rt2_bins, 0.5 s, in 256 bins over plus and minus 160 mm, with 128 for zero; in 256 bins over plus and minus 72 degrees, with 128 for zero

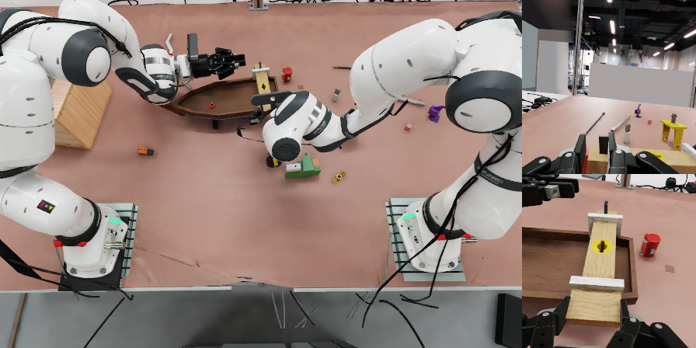R 376 -26 113, 76 9 -64, 13 -99 2, 57. L 550 61 158, 12 -99 4, -99 -11 12, 28. Camera -225 8 1027, 37 -1 -93, -2 -100 0

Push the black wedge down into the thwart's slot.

0 130 129 128 128 128 128 206 128 128 128 128 127 128 174
